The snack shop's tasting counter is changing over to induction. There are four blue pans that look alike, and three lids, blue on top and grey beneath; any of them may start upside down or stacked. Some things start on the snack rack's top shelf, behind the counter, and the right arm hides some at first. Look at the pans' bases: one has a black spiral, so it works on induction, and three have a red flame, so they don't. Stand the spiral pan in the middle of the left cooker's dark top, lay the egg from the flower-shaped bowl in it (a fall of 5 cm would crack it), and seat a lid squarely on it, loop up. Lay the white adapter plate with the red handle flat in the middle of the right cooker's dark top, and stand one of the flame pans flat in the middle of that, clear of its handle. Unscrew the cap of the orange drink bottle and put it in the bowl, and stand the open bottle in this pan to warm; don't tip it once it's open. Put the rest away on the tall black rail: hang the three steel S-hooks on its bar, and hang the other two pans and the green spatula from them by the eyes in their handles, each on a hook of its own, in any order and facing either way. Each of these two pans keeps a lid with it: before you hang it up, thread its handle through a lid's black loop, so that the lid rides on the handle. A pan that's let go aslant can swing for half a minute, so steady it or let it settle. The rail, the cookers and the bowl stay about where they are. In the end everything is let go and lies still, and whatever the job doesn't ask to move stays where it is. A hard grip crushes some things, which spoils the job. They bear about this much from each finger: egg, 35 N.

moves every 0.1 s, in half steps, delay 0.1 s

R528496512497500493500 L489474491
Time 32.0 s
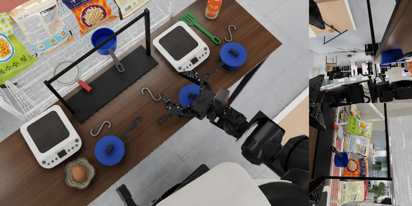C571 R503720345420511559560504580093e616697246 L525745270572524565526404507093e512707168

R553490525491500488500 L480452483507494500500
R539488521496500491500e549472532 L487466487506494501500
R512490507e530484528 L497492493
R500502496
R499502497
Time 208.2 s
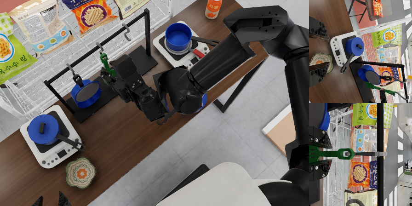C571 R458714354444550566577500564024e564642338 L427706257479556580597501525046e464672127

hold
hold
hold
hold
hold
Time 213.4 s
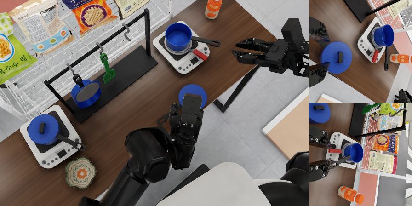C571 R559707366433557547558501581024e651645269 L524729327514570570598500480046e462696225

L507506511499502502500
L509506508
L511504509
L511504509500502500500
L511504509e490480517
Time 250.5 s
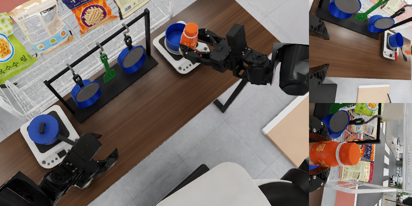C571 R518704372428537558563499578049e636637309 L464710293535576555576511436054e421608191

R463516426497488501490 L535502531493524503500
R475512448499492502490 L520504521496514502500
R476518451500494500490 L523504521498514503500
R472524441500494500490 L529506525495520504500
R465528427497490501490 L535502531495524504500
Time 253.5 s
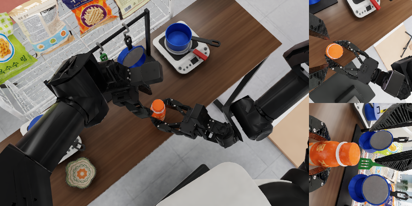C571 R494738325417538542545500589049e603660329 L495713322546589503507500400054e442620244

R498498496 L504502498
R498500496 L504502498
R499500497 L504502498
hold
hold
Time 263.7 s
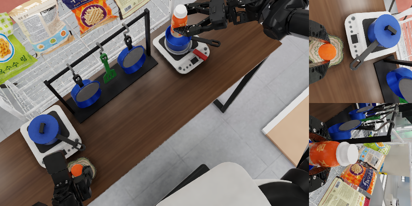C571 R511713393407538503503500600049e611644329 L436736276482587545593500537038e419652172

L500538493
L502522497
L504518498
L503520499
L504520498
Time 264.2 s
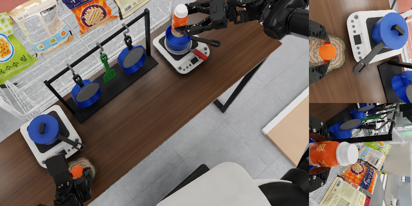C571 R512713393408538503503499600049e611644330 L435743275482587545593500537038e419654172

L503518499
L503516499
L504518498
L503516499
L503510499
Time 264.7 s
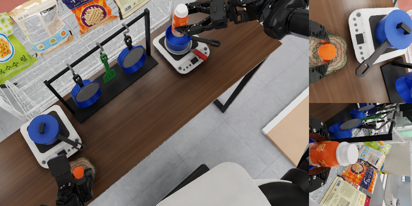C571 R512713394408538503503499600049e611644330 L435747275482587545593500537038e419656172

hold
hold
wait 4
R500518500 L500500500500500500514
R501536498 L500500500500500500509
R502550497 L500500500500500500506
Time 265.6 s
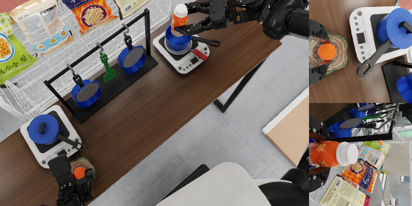C571 R511714394407537503503499600049e610645330 L435747275482588545593500537043e420656173

R504548500
R503544499
R505546499
R505538499 L505472491
R504528500 L507450485
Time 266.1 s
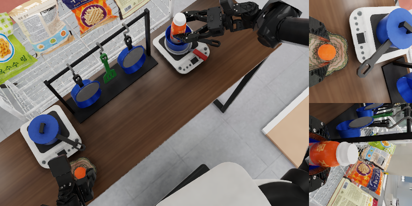C571 R511725393407537503503499600049e604651332 L435747274483588545593499537046e420656172

R502518501 L502442489
R501512498 L499464495
R503506499 L500472496
L500472493
L499470495
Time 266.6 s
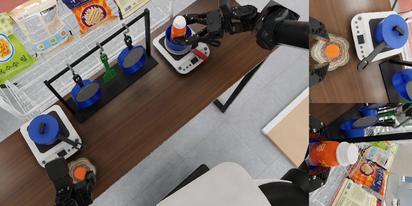C571 R512728393407538503503499600049e602653332 L437738271483588545593499537046e420652169

L499474495
L500478496
L499480497
L499482497
L498482496
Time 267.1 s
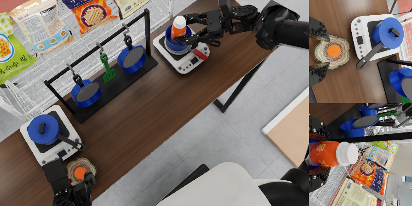C571 R512728393407538503503499600049e602653332 L437733270483588545593499537046e420650167

L498482496
R500500500499500502524 L498488499
R500500500499500502524 L498494499
R500500500500500500521 L498496499
R500500500500500500511 L498496499
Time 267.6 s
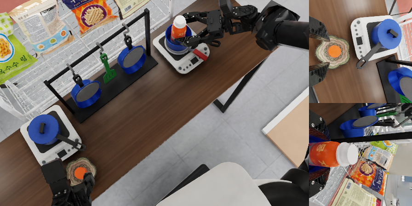C571 R512728394407537503503500600065e602654332 L437730270483588545593499537046e420649166

L498496499
L497496501
hold
hold
hold
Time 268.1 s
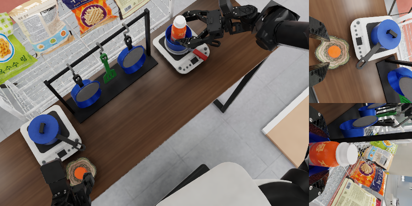C571 R512728394407537503503500600071e603653331 L437730270483588545593500537046e420649166

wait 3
R532480498
R565460497
R585448502
R579448496
R579438496
R583432499
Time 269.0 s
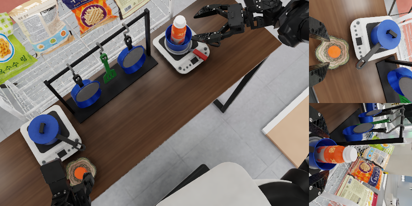C571 R529718393407538503503500600071e615646327 L437730270483588545593500537046e420649166

R546454502
R509484501
R493498496
hold
hold
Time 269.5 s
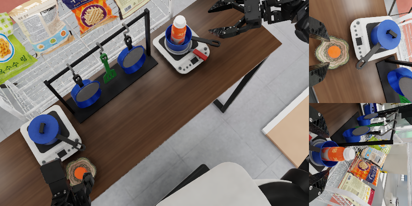C571 R538711393407537503503500600071e622643322 L437730270482588545593500537046e420649166

hold
hold
hold
hold
hold
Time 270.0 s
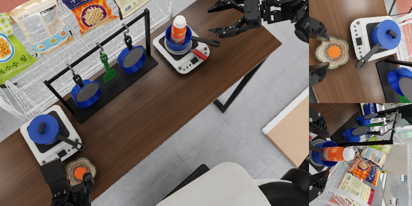C571 R537711393407537503503500600071e622643322 L437730270482588545593500537046e420649166

hold
hold
hold
hold
hold
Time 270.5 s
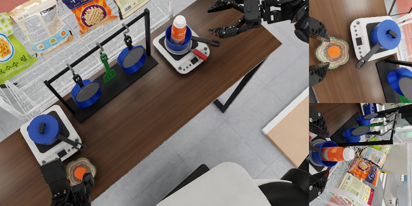C571 R537711393407537503503500600071e622643322 L437730270482588545593500537046e420649166

done
